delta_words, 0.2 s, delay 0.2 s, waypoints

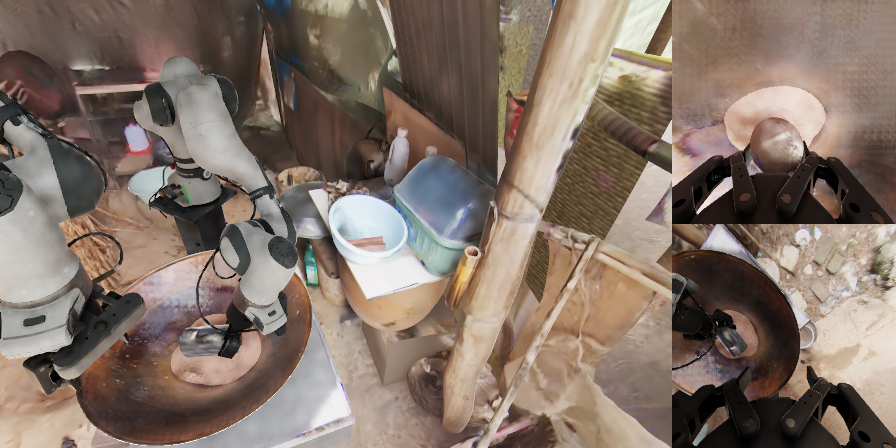R -388 548 315, -8 100 4, -42 0 -91, 89. L -278 786 511, -50 87 -1, 6 2 -100, 75. Camera 907, 0 63 78, 100 0 0

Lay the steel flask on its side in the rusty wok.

R near 1 tipaway 0 L right 6 down 22 near 2 tipnear 1 close 41
